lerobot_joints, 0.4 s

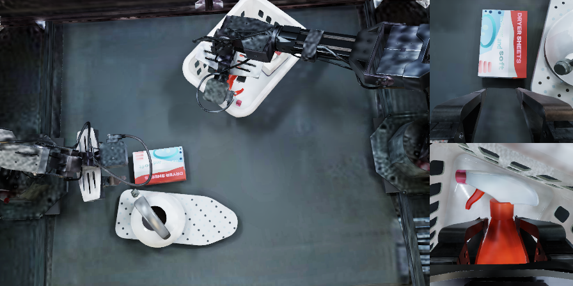R joints -27 31 -10 0 68 -93, 216 -37 40, 0 -1 -100, 40 92 -1, 35. L joints -5 -29 68 14 25 -24, 0 232 58, 6 -46 -88, -99 -10 -1, 39. Camera -170 14 927, 24 0 -97, -6 -100 -1
{"right_j1.pos": -27.1, "right_j2.pos": 30.9, "right_j3.pos": -9.9, "right_j4.pos": 0.1, "right_j5.pos": 68.4, "right_j6.pos": -93.1, "right_grip.pos": 57, "left_j1.pos": -5.2, "left_j2.pos": -29.4, "left_j3.pos": 67.5, "left_j4.pos": 14.2, "left_j5.pos": 24.9, "left_j6.pos": -23.8, "left_grip.pos": 62}

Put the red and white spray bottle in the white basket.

{"right_j1.pos": -27.1, "right_j2.pos": 30.9, "right_j3.pos": -9.9, "right_j4.pos": 0.1, "right_j5.pos": 68.4, "right_j6.pos": -93.2, "right_grip.pos": 84, "left_j1.pos": -5.2, "left_j2.pos": -29.4, "left_j3.pos": 67.5, "left_j4.pos": 14.2, "left_j5.pos": 24.9, "left_j6.pos": -23.8, "left_grip.pos": 62}
